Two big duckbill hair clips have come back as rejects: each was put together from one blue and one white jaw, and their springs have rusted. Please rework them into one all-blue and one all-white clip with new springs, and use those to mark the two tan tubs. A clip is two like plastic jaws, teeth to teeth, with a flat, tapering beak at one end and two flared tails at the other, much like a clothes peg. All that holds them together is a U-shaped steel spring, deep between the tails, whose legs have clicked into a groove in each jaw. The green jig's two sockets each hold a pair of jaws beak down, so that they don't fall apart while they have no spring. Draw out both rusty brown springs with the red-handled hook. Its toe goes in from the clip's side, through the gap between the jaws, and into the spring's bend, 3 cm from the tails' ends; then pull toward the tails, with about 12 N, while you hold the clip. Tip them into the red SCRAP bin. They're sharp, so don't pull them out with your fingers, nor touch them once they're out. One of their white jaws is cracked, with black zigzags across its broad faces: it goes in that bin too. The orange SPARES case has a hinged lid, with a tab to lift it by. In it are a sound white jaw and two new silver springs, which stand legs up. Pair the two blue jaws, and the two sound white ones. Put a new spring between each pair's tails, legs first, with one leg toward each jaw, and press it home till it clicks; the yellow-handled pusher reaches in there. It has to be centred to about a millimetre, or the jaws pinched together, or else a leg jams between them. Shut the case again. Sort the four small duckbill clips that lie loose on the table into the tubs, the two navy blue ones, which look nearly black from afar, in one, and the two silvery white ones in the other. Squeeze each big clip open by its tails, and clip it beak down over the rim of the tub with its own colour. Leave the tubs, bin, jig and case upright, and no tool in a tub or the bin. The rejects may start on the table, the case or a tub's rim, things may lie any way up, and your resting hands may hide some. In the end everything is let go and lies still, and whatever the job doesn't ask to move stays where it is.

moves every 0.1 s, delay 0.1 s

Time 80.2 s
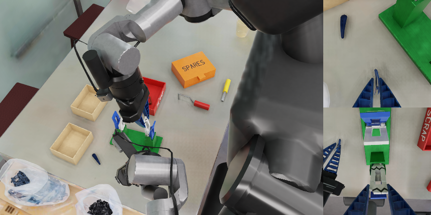C556 R490699370522597494528500596028e522622416 L476731348466584541576500564008e507663256

R488471507500499503490 L481475508499501501492
R493485510500498505490 L475477510498502501492
R500500519501495511490e515490527 L470479513499502501492
R503508526501493516490e526492539 L469481512499502500492
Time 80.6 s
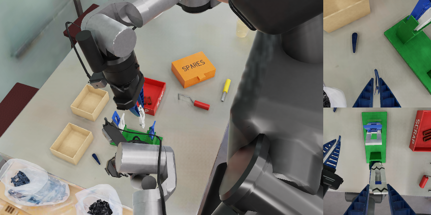C556 R486692374512599494525503597028e525616421 L467723351467586540578501563008e500659259

R509512533502492517490 L468486512499501500492
R510513532501493517490 L466490513499501501492
R511513531501492517490 L468494515
R511513530501492517490 L467495516
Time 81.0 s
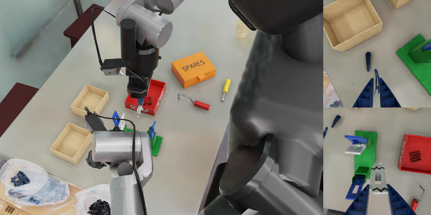C556 R487695386489599496514505599028e537615435 L456720354468587538579503562008e493656265

R511513530500492517490 L468496516
R511514530500493516490 L468496516
R513515530501493516490 L468495516502499501492
R513515529501493516490 L468495516502498501492
